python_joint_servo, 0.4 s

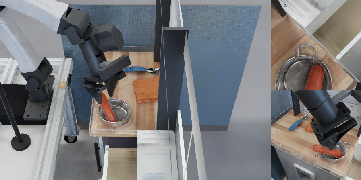R joints -13 67 46 -43 16 29, 226 -82 81, 34 -37 -86, -72 -69 1, 42. Camera 329 -830 881, -1 70 -72, 100 1 0
arm.servo_j([-0.235, 1.176, 0.807, -0.755, 0.284, 0.507])
arm.gripper.move(0.042)

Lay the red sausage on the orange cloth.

arm.servo_j([-0.201, 1.334, 0.794, -0.671, 0.412, 0.797])
arm.gripper.move(0.041)
